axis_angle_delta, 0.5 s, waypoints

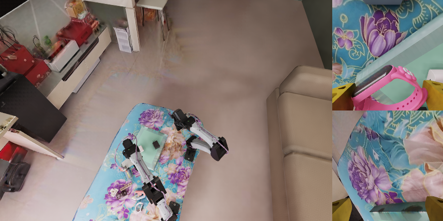R 187 -368 132, 46 -37 -80, -65 48 -59, 74. L 319 20 128, 0 -1 -100, 80 -60 1, 70. Camera 32 241 1269, 19 -50 -84, -94 -35 0

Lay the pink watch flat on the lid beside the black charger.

right position: 0.0 0.0 0.0; gripper: 7.4
left position: -1.8 -12.5 -1.9; rotation: 0.40 -0.40 -0.82 24.1; gripper: 6.5
